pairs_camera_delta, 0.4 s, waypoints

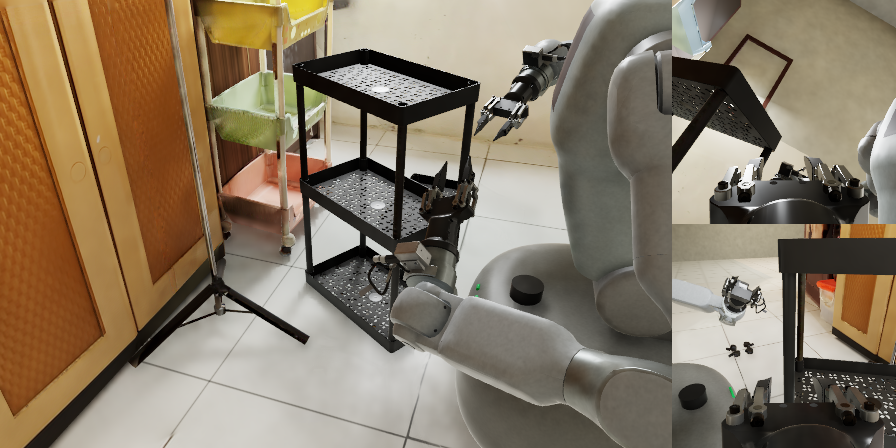R 333 -198 1213, -62 67 -40, -75 -34 57, 46. L 215 -105 970, 28 -84 47, 74 -13 -67, 45. Camera 952, -2 -85 -53

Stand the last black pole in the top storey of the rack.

done
